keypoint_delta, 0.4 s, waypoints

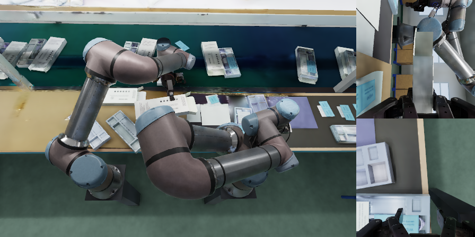R 404 866 359, 0 100 1, -7 1 -100, 65. L -13 808 554, 18 0 -98, -1 -100 0, 33. Camera 930, 2 87 49, 100 -2 0

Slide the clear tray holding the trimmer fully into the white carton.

R501532502 L500500500500533500499467500
